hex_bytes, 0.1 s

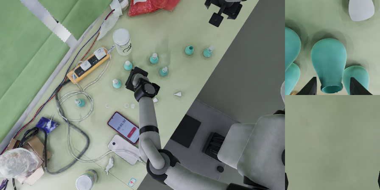R 321 970 470, 1 100 0, -88 0 47, 89. L -53 1101 200, -35 92 15, -40 -1 -92, 33. Camera 1157, 0 99 12, 100 0 0

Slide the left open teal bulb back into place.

80080080080080080002680B8147B08038007F5A38
